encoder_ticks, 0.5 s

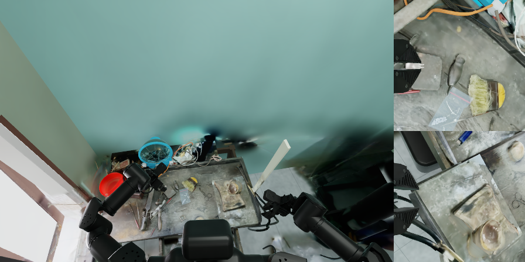R joints -97 -109 109 -139 -33 46 50, 300 -354 138, 15 31 -94, 91 -42 1, 29. L joints -60 53 -58 -102 53 81 -19, 487 232 86, 19 -18 -96, -72 -69 -1, 9. Camera -73 12 1274, 66 0 -75, -3 -100 -2
942,807,3289,463,1669,2571,2614,29,1360,2653,1387,885,2651,2971,1835,9

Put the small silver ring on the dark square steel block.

942,807,3289,463,1669,2571,2614,30,1303,2602,1266,960,2649,2931,1835,0
